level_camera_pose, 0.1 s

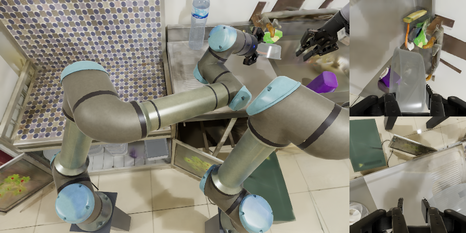R 512 523 626, -31 95 9, -92 -33 20, 34. L 363 536 675, 71 50 50, 15 -80 58, 46. Camera 984, 2 84 54, 100 -2 0
R628631406469595509408467520034 L591634419571550550515420558046

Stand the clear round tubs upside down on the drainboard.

R630633408470595509407468519034 L591634419571550550515420558006
